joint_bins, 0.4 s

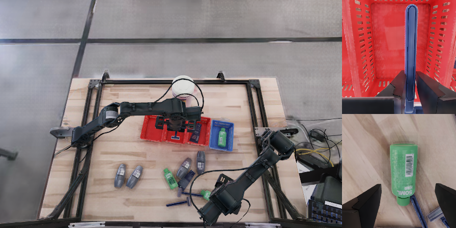R joints 43 119 93 -66 0 -107, -265 -174 76, 1 0 -100, -87 50 -1, 56. L joints 7 138 128 -78 0 -76, 47 -12 87, 0 -4 -100, -14 -99 4, 9. Camera -302 3 1050, 41 1 -91, 0 -100 -1

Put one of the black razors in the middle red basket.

128 128 128 128 128 128 183 129 130 131 127 128 131 0
